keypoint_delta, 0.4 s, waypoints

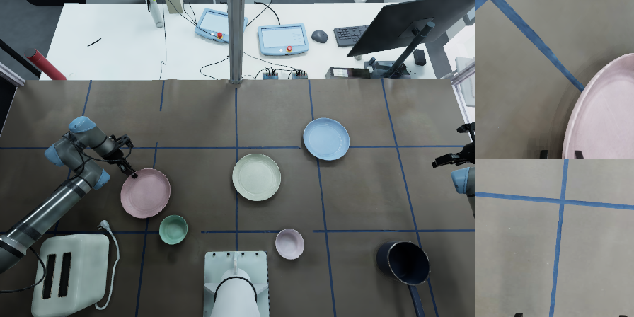R 808 865 260, -2 100 -2, 100 2 9, 88. L -484 1040 267, 32 86 -39, 55 -51 -66, 27. Camera 1068, 0 95 31, 100 0 0

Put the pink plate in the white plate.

L500498500485513518515485482
